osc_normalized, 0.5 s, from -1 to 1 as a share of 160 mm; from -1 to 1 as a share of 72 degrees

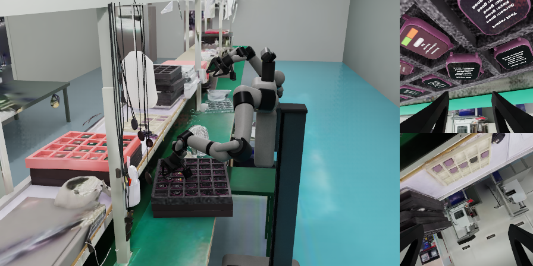R 279 -248 562, 79 2 -62, 29 87 39, 89. L 446 151 149, 49 -22 -85, 42 91 1, 46. Camera 42 1792 968, 14 -93 -34, -99 -15 0

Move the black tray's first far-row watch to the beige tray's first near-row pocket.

[0.000, 0.000, 0.000, 0.000, 0.000, 0.000, -0.98, -0.005, -0.001, -0.122, 0.000, 0.002, 0.000, -0.02]
